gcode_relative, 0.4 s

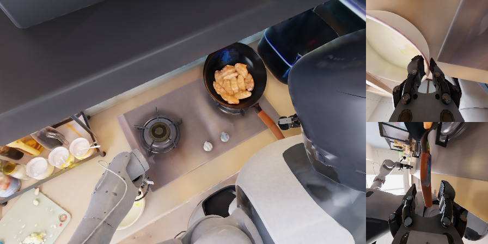R 214 -259 113, 47 81 -36, 5 -43 -90, 58. L 275 376 48, -7 10 -99, 17 -98 -11, 8. Camera 86 281 968, 35 -20 -92, -49 -87 0

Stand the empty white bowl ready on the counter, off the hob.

T1 G91 G1 X0.0 Y0.0 Z0.0 A0.0 B0.0 C0.0 S59.2
T2 G91 G1 X-1.5 Y-0.3 Z-6.5 A-0.1 B0.0 C1.5 S0.0
